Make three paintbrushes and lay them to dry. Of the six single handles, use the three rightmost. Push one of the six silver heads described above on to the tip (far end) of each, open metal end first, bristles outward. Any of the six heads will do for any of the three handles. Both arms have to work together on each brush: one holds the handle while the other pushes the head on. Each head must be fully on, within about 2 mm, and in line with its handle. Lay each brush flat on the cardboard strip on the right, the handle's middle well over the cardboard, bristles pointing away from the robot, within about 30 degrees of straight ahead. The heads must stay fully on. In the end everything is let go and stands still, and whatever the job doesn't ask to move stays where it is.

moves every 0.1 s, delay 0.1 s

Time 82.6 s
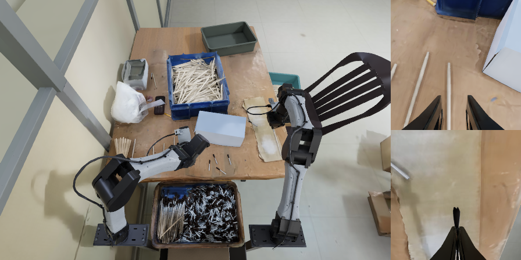C558 R595724393498600503600501509004 L486714368489568573597491523025

R500535500496499500500 L500504502501497502500
R501523500 L500506502500499503500
R502515495497500499500 L500508501499499503500
R504510494497500500515 L500508501499500503500
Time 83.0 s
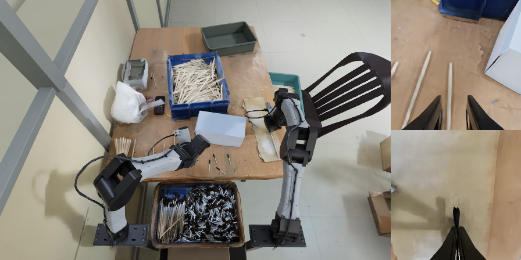C558 R594732394498600501599502511004 L486715368488568572596491525025

R506509494497500500515 L500508500499500503500
R507494497500500499509 L500509500499500504500
R507479501502501498500 L500510499499500504500
R508467504505501498500 L500511499499500504500
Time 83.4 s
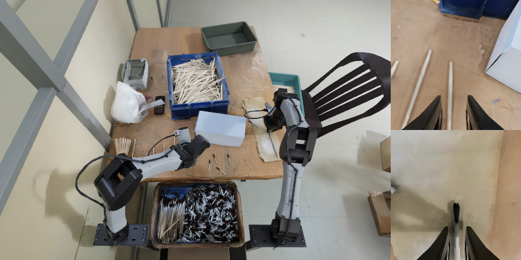C558 R594732394498600501599502511018 L486716368487568572596491525025

R507453505507501498500 L500510499499500503500
R506443504508501498500 L500510499499500503500
R505437503509501497500 L499510499498501504500
R495447495508502498500 L499512498498501504500
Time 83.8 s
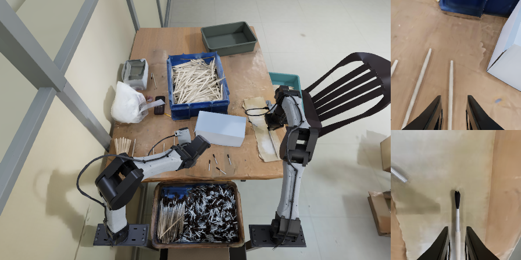C558 R594725394498600501599502511018 L486717367487568572596492525025

R485461483505503498500 L499513498498501504500
R482476476501504499500 L499513498498501504500
R479485474500505499500 L499513497498501504500
R479488472500506499500 L499513497498501504500
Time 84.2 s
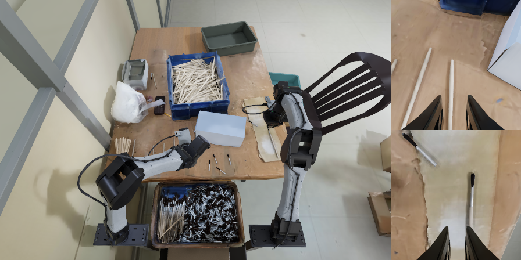C558 R587716389498600504599501511018 L486717367487569571596493525025

R478486470501506499500 L498514497497501504500
R476482470502506499500 L498515496497501504500
R476482470503506499500 L498515496497502504500
R477484471502506499500 L498516496497502504500
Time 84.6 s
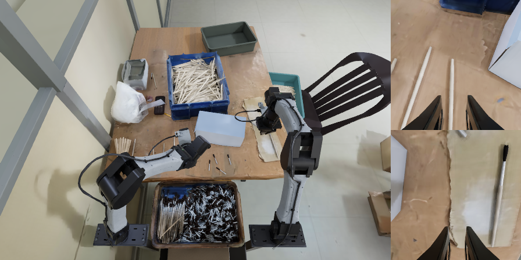C558 R577715380498600503600502508018 L486718367486569571596493525025

R476487471502506499500 L498516496497502505500
R475488472502507499500 L497516496497502505500
R476488472501507499500 L497516496497502505500
R475487474501507499500 L497516495496502505500
